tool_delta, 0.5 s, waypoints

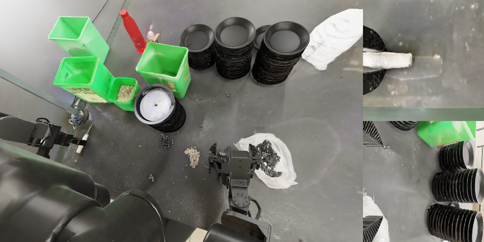R 60 673 146, 5 59 81, 100 1 -6, 105. L -666 841 223, 3 99 10, -94 0 34, 26. Camera 857, -17 93 33, 98 18 0

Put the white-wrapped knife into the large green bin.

L494500449500500500474
